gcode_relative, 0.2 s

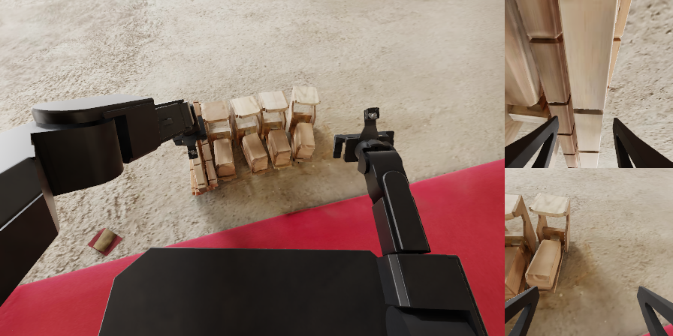R 610 -272 249, 84 -7 -54, 0 -99 14, 99. L 673 225 130, 17 4 -98, -28 96 -1, 55. Base. Camera 217 23 762, 49 0 -87, 1 -100 1

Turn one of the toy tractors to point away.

T2 G91 G1 X-0.1 Y0.1 Z0.1 A0.0 B0.0 C0.0 S55.0
